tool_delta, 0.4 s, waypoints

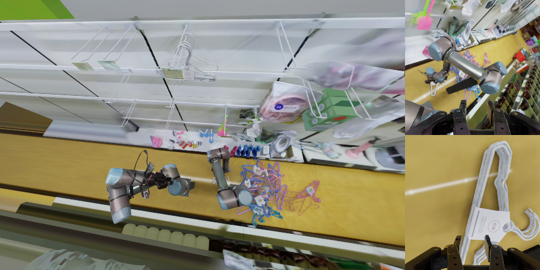R 100 1819 115, 15 94 -32, 91 -26 -32, 41. L -253 767 1, 70 71 -8, 55 -61 -58, 36. Camera 1898, -6 92 38, 100 6 0

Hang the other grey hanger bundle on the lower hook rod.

R459508521532503518499 L500500500500500500501
